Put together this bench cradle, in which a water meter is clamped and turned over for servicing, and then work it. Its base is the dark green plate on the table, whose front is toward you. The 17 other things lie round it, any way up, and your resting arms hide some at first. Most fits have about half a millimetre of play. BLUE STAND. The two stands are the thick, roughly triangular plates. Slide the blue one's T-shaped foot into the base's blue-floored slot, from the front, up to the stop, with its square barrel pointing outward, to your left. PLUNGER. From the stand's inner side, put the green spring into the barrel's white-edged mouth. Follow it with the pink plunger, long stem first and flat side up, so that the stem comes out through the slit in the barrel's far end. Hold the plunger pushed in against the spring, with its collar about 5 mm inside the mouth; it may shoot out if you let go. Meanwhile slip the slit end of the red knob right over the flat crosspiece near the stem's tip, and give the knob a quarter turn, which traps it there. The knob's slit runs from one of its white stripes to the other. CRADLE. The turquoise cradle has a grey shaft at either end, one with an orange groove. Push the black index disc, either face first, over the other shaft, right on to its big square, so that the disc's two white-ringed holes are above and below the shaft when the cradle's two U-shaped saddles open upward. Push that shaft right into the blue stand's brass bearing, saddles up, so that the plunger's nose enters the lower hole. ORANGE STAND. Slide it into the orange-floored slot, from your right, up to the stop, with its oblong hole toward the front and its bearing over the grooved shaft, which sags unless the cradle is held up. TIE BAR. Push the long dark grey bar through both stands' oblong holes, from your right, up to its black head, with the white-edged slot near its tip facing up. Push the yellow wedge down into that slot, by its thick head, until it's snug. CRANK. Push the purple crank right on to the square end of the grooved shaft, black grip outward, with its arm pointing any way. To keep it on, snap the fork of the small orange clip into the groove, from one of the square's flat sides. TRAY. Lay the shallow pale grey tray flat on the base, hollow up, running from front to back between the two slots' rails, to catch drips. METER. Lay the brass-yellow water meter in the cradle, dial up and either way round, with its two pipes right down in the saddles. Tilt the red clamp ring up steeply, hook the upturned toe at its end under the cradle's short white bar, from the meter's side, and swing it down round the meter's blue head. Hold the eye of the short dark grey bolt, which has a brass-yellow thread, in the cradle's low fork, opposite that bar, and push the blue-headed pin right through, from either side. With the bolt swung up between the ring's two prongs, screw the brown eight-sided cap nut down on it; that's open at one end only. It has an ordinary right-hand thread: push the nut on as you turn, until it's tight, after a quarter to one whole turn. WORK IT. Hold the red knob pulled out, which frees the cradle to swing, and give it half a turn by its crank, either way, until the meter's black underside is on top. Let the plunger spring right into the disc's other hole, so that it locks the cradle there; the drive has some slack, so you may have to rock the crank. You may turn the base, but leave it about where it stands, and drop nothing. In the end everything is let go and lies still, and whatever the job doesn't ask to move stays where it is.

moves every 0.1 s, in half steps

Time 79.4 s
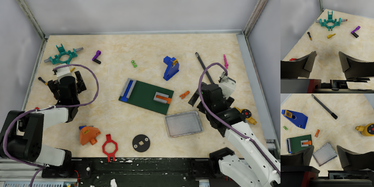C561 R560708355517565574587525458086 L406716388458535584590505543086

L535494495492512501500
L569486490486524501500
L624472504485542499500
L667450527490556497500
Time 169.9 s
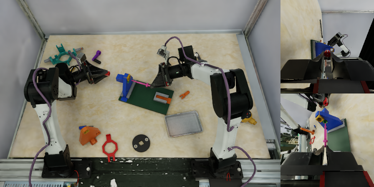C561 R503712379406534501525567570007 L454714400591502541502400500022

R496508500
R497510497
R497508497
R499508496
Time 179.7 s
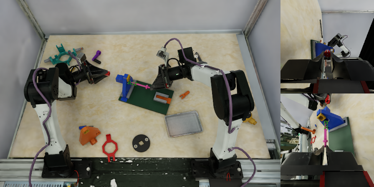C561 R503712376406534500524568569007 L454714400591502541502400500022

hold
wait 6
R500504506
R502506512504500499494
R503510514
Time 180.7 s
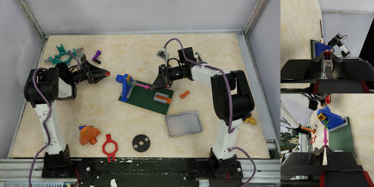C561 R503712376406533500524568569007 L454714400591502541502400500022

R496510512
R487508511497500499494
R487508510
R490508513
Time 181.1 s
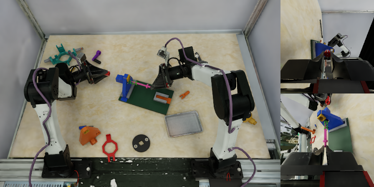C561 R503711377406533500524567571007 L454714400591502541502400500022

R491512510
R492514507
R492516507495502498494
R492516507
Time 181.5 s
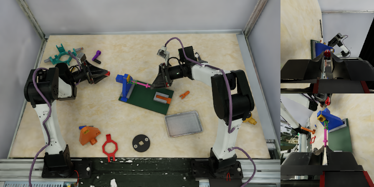C561 R503712377406533500524567570007 L454714400591502541502400500022

R492514507
R493508505
R496502506
R498498505
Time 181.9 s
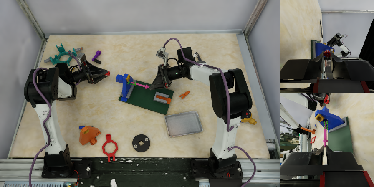C561 R502713377406533499524569568007 L454714400591502541502400500022

R500500506
R501500504
hold
hold
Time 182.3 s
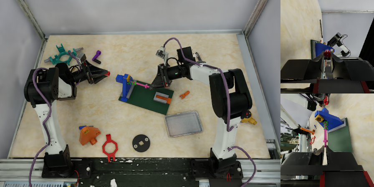C561 R502713378406534500525568569007 L454714400591502541502400500022

hold
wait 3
R497496499
R496496500
R496496500
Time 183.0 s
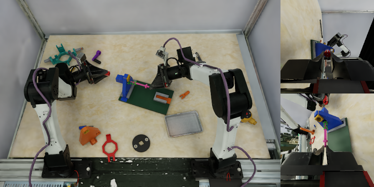C561 R502713378406534500525568569007 L454714400591502541502400500022

R496496500
R498496501
R498496501
R498496501
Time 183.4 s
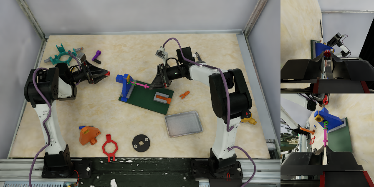C561 R502713378406534500525568569007 L454714400591502541502400500022

R498496501
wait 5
R495496504
R490494506501502502494
R491494505
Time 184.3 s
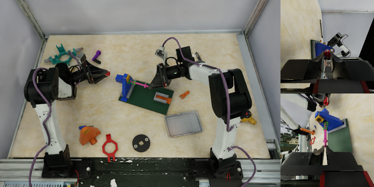C561 R501713378406534501525569568007 L454714400591502541502400500022

R490498506
R484498508
R478500511
R500500500500500500494
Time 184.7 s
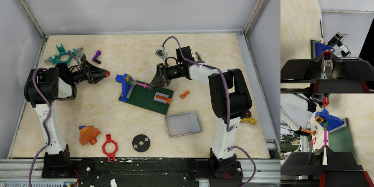C561 R501713378406534501526571566007 L454714400591502541502400500022

R500500500500500500494
hold
R506502500
R506502498
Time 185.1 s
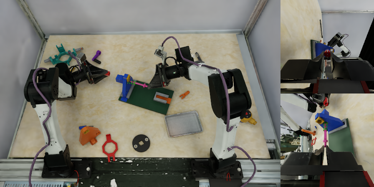C561 R500712378406534501526570566007 L454714400591502541502400500022

R506502500
R504502499
R504502499
R503502497
R503502497
R500502496
R501502497
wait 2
R499502498503498501494
R498502501507496502494
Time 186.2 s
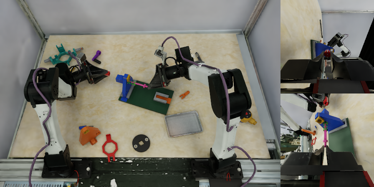C561 R500713378406534500526570566007 L454714400591502541502400500022

R493502503507496502494
R487500505505498502494
R483500506
R481500512
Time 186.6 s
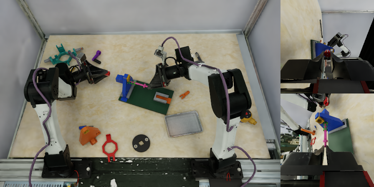C561 R500713378406534501525569568007 L454714400591502541502400500022

R475500512
R471500513
R469504514
R470508516
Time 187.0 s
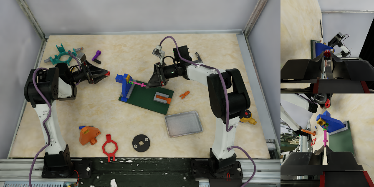C561 R498712379406533500524569568007 L454714400591502541502400500022

R470508518
R470506518
R470506516
R470506518
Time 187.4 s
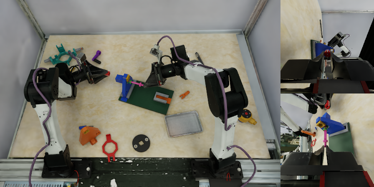C561 R496712379406534500524569568007 L454714400591502541502400500022

R469506519
R467504519
R467502519
R468502517
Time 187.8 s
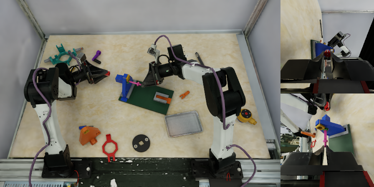C561 R493712381406534500525569568007 L454714400591502541502400500022

R468502517
R466502517
R466502517
R467502519
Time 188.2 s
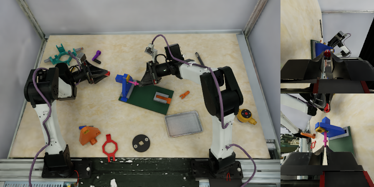C561 R490712381406534500525569568007 L454714400591502541502400500022

R467502519
R466502517
R466502517
R466500517
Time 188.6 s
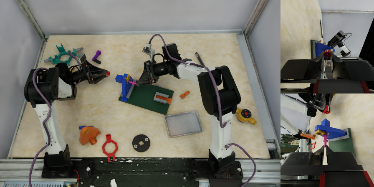C561 R488713382406534499525570567007 L454714400591502541502400500022

R464500518
R465498520
R465500520
R465498520
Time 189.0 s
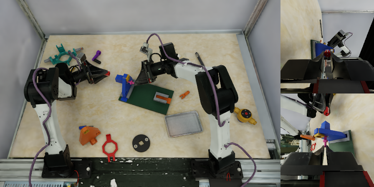C561 R485713383406535499525570567007 L454714400591502541502400500022

R465498520505500502494
R500500500500500500494
hold
hold
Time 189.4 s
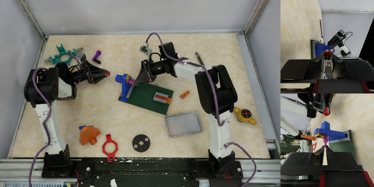C561 R485713383406535498525571565007 L454714400591502541502400500022

hold
hold
hold
hold
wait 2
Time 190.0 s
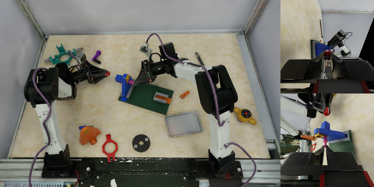C561 R485713383406534499525571566007 L454714400591502541502400500022

hold
hold
R500498500502502499494
R502498499504502500494
R509498496
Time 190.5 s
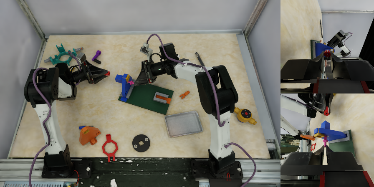C561 R485713383406534499525570567007 L454714400591502541502400500022

R514498497
R516498496504500500494
R518498497
R519498495501500502494
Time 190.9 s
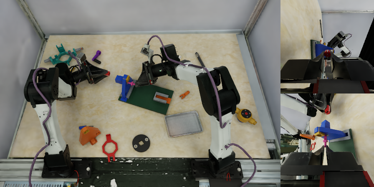C561 R486713381406535500525568568007 L454714400591502541502400500022

R522498496
R520498497
R514498499
R509496501
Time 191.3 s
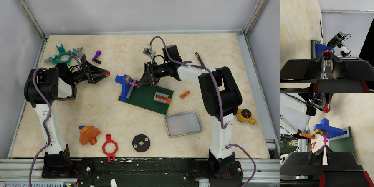C561 R489713381406535501526569568007 L454714400591502541502400500022

R506494500
R506494500
R504494500
R504494499
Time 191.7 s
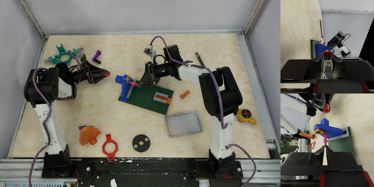C561 R489713381406534501526568568007 L454714400591502541502400500022

R501496497
R499496498
hold
hold
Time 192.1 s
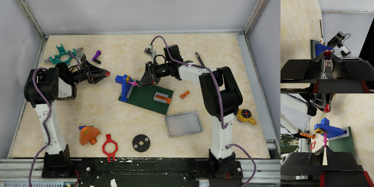C561 R489713381406534500525569568007 L454714400591502541502400500022

hold
hold
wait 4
R493500503502500499494
R486500503505498496494
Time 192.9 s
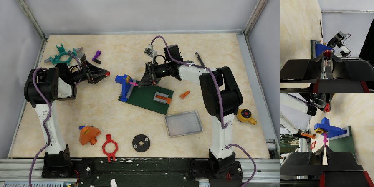C561 R489713381406534500525569568007 L454714400591502541502400500022

R484502504505498496494
R488502507505498496494
R488506507
R490506506
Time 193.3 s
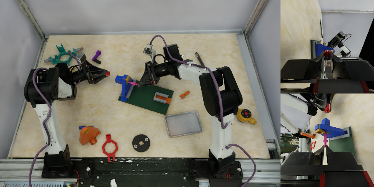C561 R489712381406534499525569568007 L454714400591502541502400500022

R490506508
R490508506
R490508506
R490508506
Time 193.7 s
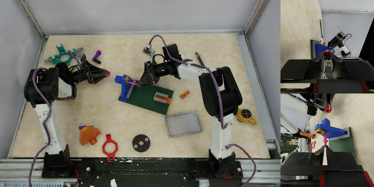C561 R489712381406535499525568569007 L454714400591502541502400500022

R494508507
R496508506
R497508503
R499506503
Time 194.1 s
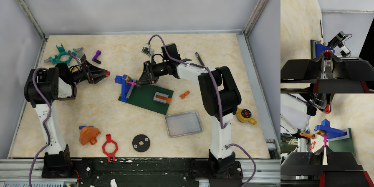C561 R488712381407536499525567569007 L454714400591502541502400500022

R501506502
R501506502
R501506502
R503504501
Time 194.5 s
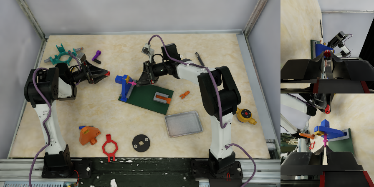C561 R488713382406535500525567570007 L454714400591502541502400500022

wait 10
R501500497
R500500496500500500494
R500500496
hold
hold
hold
hold
hold
hold
hold
hold
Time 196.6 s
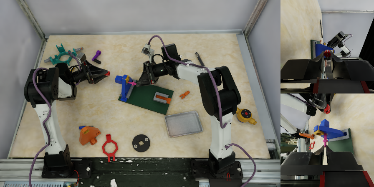C561 R488713382406535500525567570007 L454714400591502541502400500022

hold
hold
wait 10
R500496500
R498496501
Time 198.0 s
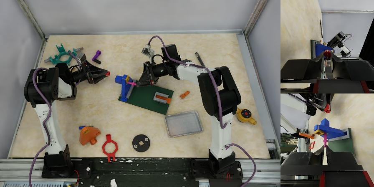C561 R488713381406535500525567570007 L454714400591502541502400500022

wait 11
R495498504
R492498507
R488498509502502499494
R485498510
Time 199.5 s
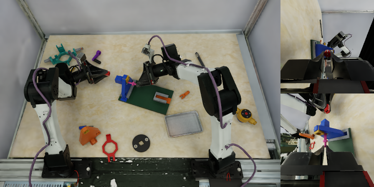C561 R487713381407536500526567569007 L454714400591502541502400500022

R478500511
R477500513
R475502514
R478504515
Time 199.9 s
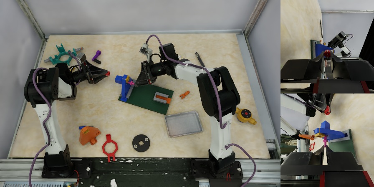C561 R485712382407537501528567569007 L454714400591502541502400500022

R475504514
R473504515502498506494
R473504515502496506494
R473504515505496507494
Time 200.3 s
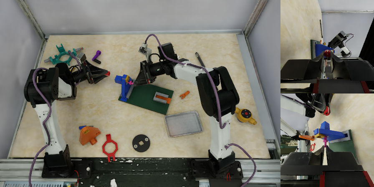C561 R485712382408538501529568568007 L454714400591502541502400500022

R500500500500500500494
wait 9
R502500499504496505495
R504500499507492508495
R512498498510492509495
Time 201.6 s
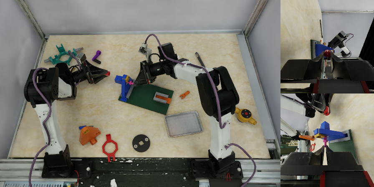C561 R485713382407538501529568568007 L454714400591502541502400500022

R515498494509492507495
R517496494507492508495
R520496490505494507495
R524496491502496506494
